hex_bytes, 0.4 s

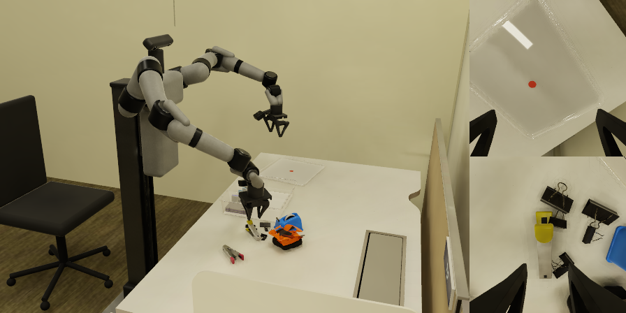R 68 776 1510, -3 99 12, 93 -2 37, 37. L 191 654 2123, 0 100 0, -42 0 91, 89. Camera 850, 0 34 94, 100 0 0

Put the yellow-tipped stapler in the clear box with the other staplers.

7EB7E89AF81C8037CB975800800800800800800021
